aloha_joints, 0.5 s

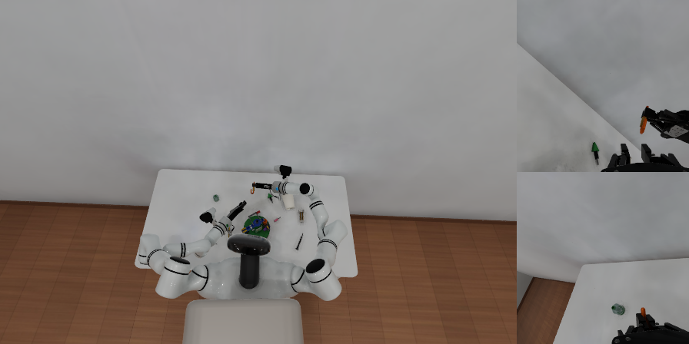R joints 48 101 -101 -54 90 53 -5, 501 -8 223, 35 74 -57, 35 -67 -66, 5. L joints -25 -90 162 104 51 -45 198, 402 51 203, 80 -48 -36, -1 -60 80, 22. Camera -149 -22 1473, 50 0 -86, 1 -100 1
[-0.435, -1.564, 2.831, 1.820, 0.894, -0.791, 3.462, 0.35, 0.846, 1.754, -1.764, -0.936, 1.579, 0.933, -0.079, 0.09]

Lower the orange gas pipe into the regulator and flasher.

[-0.337, -1.731, 2.841, 1.391, 1.674, -0.798, 3.071, 0.33, 0.846, 1.754, -1.764, -0.936, 1.579, 0.933, -0.079, 0.00]
